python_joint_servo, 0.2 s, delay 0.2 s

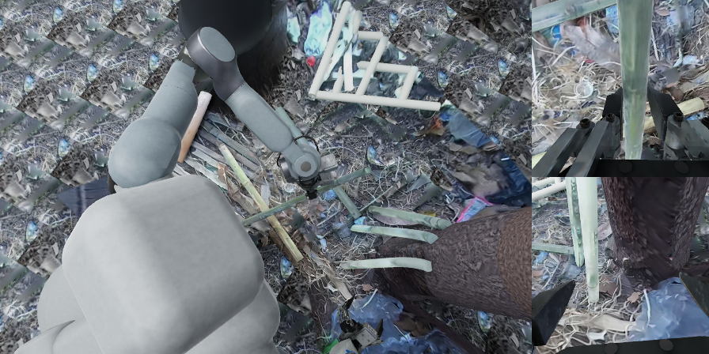R joints -121 50 41 115 32 -1 -7, 297 -312 221, 79 24 -56, 28 -96 -3, 101. L joints 1 -49 73 -105 -128 24 -52, 354 66 163, 9 -17 -98, -25 -96 15, 24. Camera 108 -55 1352, 13 21 -97, 84 -54 0
right.servo_j([-2.116, 0.875, 0.723, 2.001, 0.564, -0.013, -0.123])
right.gripper.move(0.101)
left.servo_j([0.014, -0.852, 1.273, -1.831, -2.235, 0.416, -0.902])
left.gripper.move(0.024)

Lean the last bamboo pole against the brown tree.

left.servo_j([-0.023, -0.782, 1.269, -2.004, -1.983, 0.394, -0.770])
left.gripper.move(0.000)
